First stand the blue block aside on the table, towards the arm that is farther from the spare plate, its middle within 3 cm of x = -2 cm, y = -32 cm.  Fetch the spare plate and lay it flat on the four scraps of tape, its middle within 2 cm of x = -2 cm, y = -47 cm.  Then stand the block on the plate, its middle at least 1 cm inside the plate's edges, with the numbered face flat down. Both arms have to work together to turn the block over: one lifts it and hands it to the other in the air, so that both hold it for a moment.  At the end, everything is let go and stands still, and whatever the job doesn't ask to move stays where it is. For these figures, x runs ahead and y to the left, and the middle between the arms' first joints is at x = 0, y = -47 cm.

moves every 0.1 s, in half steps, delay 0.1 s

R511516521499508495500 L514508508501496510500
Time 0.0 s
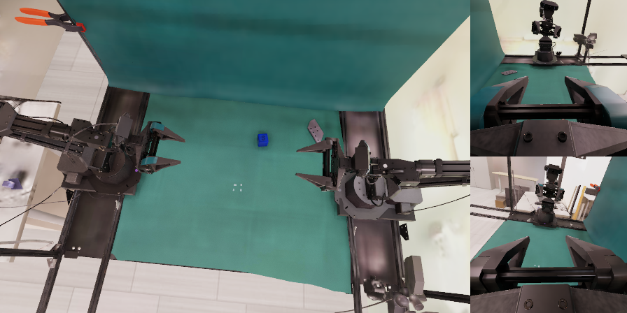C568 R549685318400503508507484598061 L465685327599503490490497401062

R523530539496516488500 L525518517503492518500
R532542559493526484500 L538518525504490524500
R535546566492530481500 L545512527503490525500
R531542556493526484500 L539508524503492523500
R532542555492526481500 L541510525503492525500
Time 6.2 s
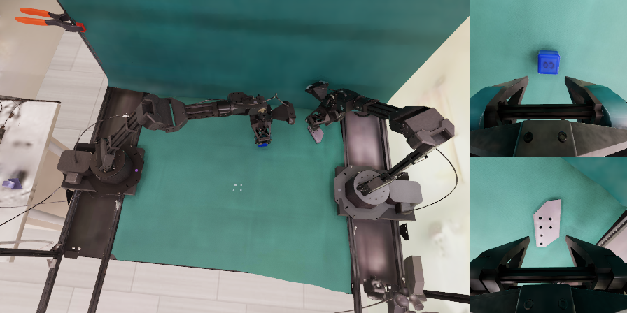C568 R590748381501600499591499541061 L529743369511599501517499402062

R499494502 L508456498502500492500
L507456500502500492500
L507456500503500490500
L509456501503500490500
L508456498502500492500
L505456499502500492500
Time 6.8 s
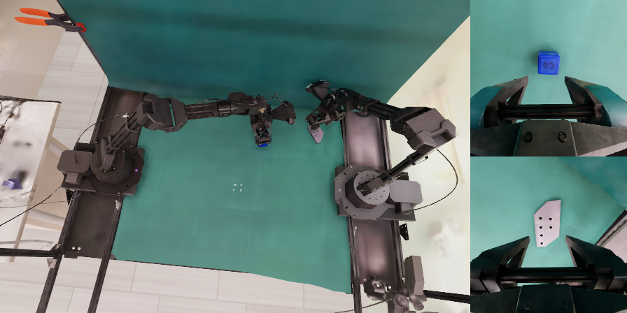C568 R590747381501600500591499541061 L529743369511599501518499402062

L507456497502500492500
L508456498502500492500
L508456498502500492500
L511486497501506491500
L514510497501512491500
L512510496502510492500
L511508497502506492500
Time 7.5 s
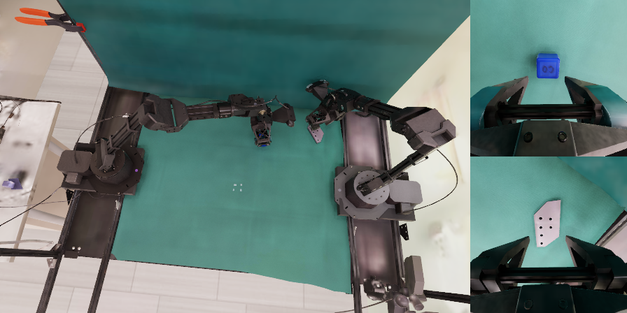C568 R590747381501600500591499541061 L529747369512599501514499401062

L511504497501502494500
L511502497501502494500
L509496496501502494500
L511490497501502494500
L509482496501502494500
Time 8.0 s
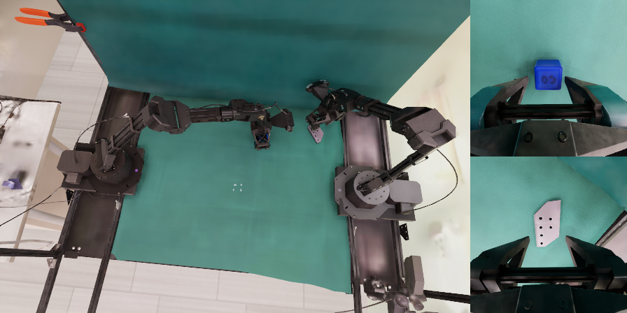C568 R590747381501600500591499541061 L530755369512599501513499401062

L509478496501502494500
L511476497502502492500
L511480497501502494500
L511482497501502494500
L512478496501502494500
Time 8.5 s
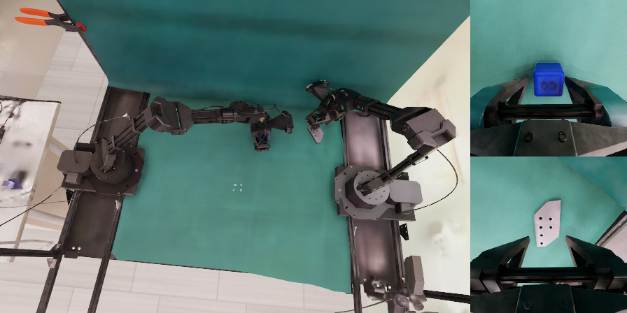C568 R590747381501600500591499541061 L530759369512599501513499401062

L512474496502502492500
L512474496501502494500
L509474496501502494466
L508474495501502494466
L507472492500502496478
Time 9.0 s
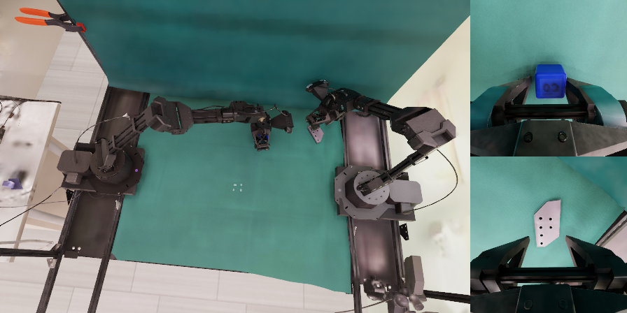C568 R590747381501600500591499541061 L531759371513599502513500401045

L509472485500502496489
L509474485500502496489
L509474485500502496489
L509474485
L509474485
L509474485
L509474485
L509474485
L509474485
L509474485
L509474485
L509460485
L509448485
L504412481500508496490
L501378479501512494490
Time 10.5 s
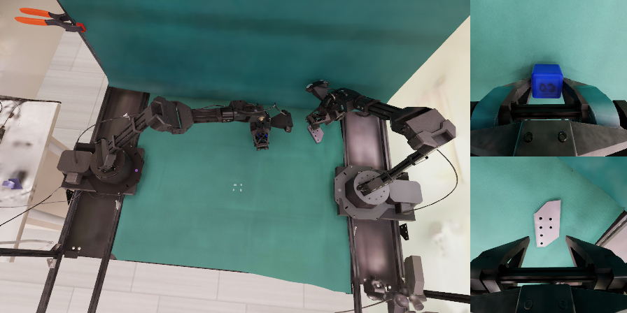C568 R590747381501600500591499541061 L529759371511599501513499401039

L479356462502522489490
L459348447504528486490
L444378438503530488490
L440412436502530489490
L441434439502528489490
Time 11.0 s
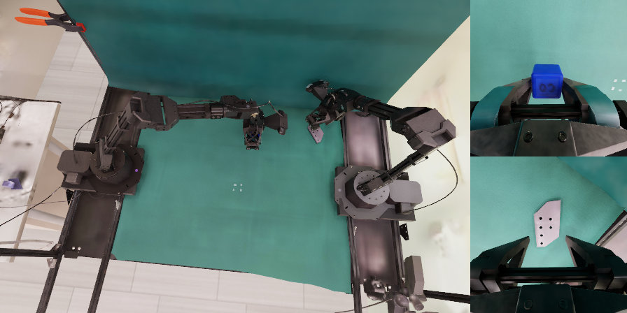C568 R590747381501600500591499541061 L520744363509600499496499400039

L441442443502526489490
L439448442502528489490
L440452445501528491490
L439456442501530491490
L437456441501532491490
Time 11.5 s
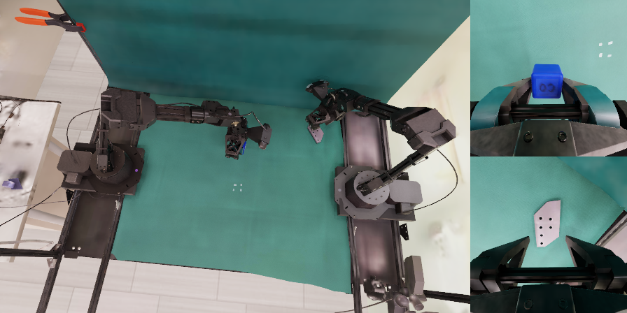C568 R590747381501600500591499541061 L506741352509600496476498403039

L439458442501530491490
L439462442501532491490
L436464443501532491490
L441466446501530491490
L440470445498532492490
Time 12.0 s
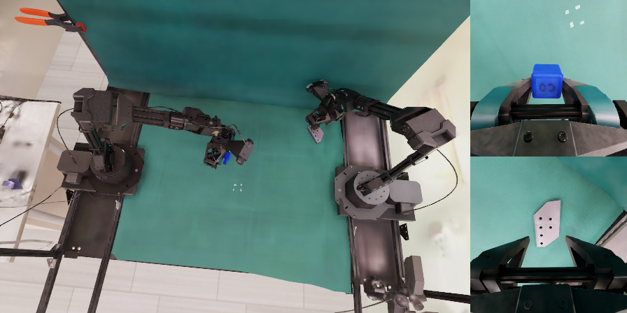C568 R590747381501600500591499541061 L491739342508599494455499411039

L437476446498534492490
L442478449500530493490
L442492449499530495490
L442504449499532495490
L445510453499528495490
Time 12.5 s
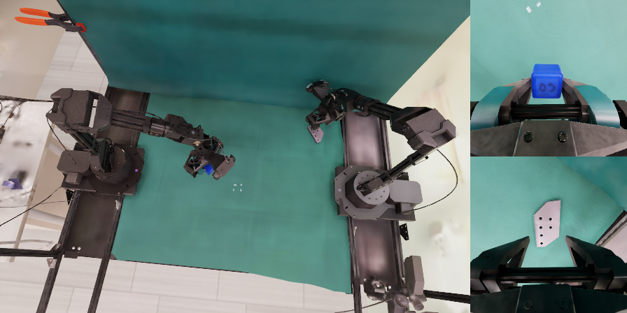C568 R590747381501600500591499541061 L478740332507599491435498424039

L457526460500526493490
L464544467499524495490
L475540476499520495490
L484540484498512496490
L491544488499508497490
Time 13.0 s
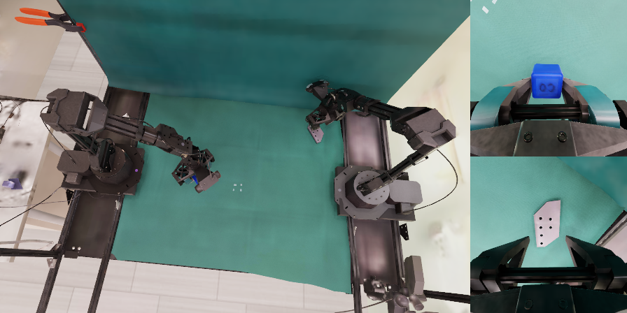C568 R590747381501600500591499541061 L470749326508599490423499436039

L495538490
L496528491
L498518492
L498512492
L498508492
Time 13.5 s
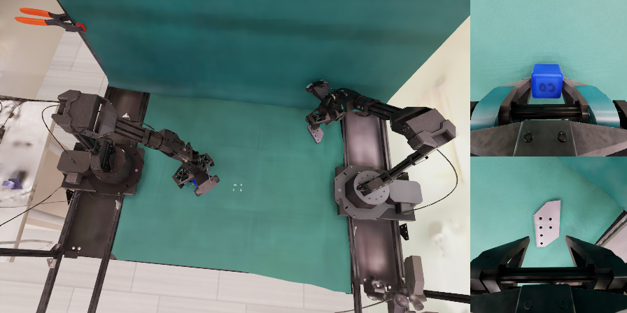C568 R590747381501600500591499541061 L469758326508599490422500437039

L498508492
L498502492
L495500492
L493500491498502499522
L495500492498502499522
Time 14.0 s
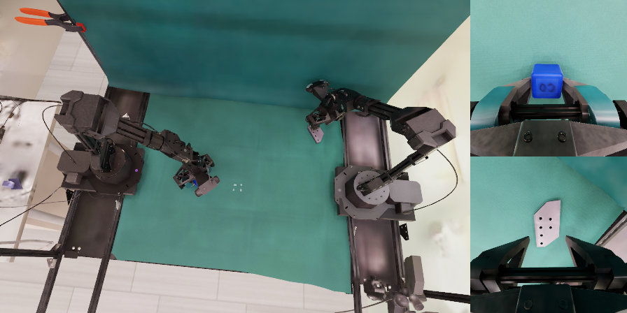C568 R590747381501600500591499541061 L470759325508599490422500437041

L494500494500502500517
L500500500500500500500
hold
L498498499
L498494499
L498494499
L498492499
L497492498
L497492498
L498482499
L496472500
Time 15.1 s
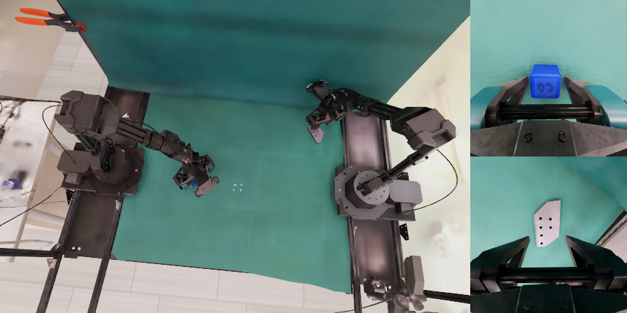C568 R590747381501600500591499541061 L469759325508599489422499437060

L493442503
L494414506
L479400508507498500500
L463400508512498503500
L460424501511500504500
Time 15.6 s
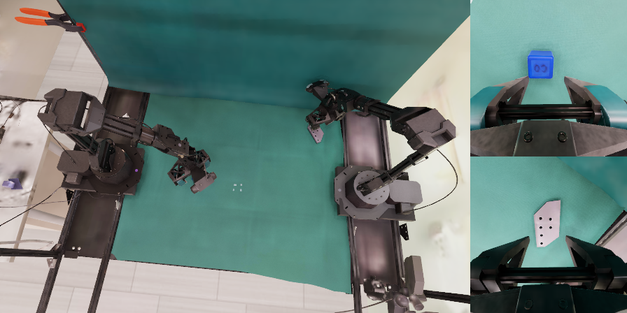C568 R590747381501600500591499541061 L465748327504600492423498436060

L465448495509504501500
L474466496505502499500
L475474494
L478480494503502499500
L480482495
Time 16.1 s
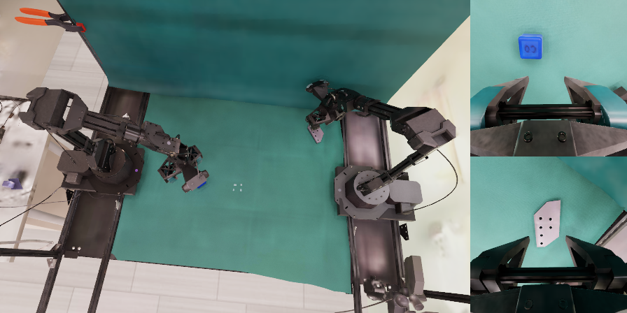C568 R590747381501600500591499541061 L458740328501600497423499436060

L480484495503502499500
L480484495
L481484493503500499500
L487486494
L491488495
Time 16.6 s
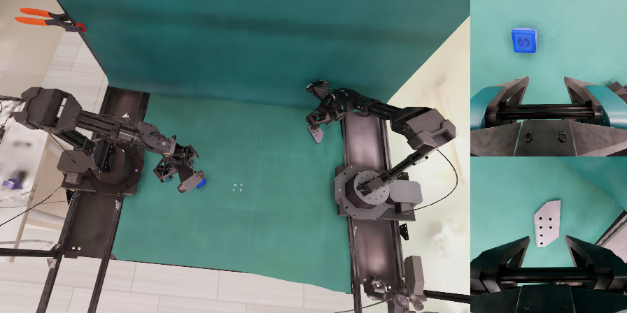C568 R590747381501600500591499541061 L455739328499600499423499436060

L496490495
L497490493
L497490493
L496490495
L497490493
L497490493
L499490495
L499490495
L499490495
L497490493
L497490493
L498494496
L498494496
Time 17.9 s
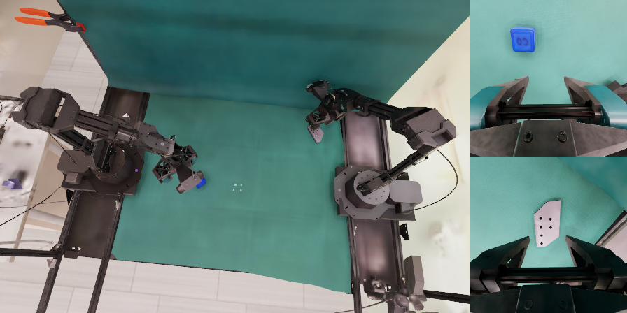C568 R590747381501600500591499541061 L454738327499600500423499436060

L498494496
L498494496
L498494496
L498494496
L497498498
L498498499
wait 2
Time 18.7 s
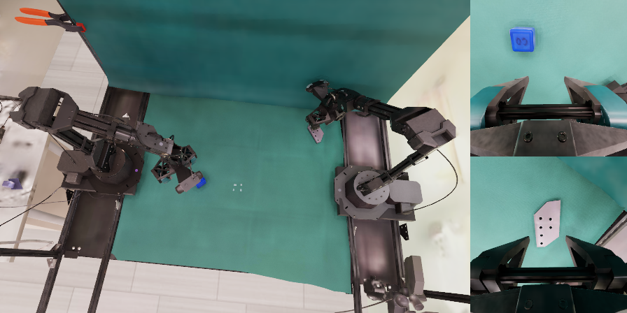C568 R590747382501600500591499541061 L454737327500600500423500436060

hold
R500506500
R499510502
R500516500
R501520498
R502518497
R502520492
R503522490
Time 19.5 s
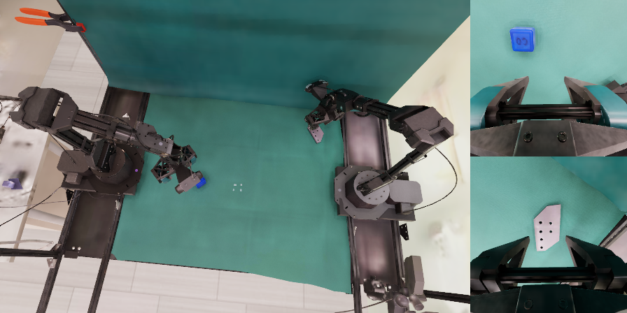C568 R589749383500600501591499541061 L454737327500600500423500436060

R503522490
R503522490
R502522492
R503522490
R503522490
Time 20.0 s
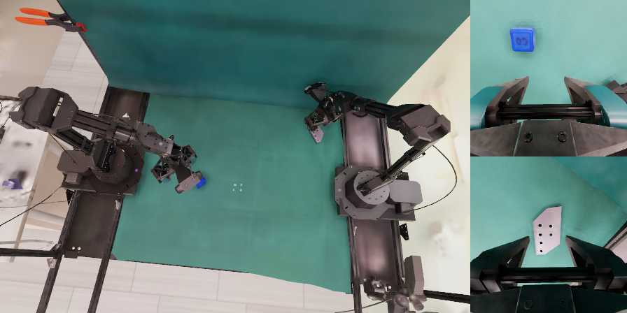C568 R589752383500600501591499541061 L454737327500600500423500436060

R503522490
R503520490
R503522490
R503522490
R503520490
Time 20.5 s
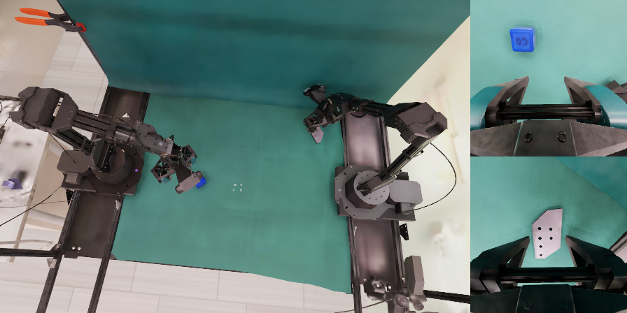C568 R589755383500600501591499541061 L454737327500600500423500436060

R503522490
R503522490
R504520489
R504522489
R503524490
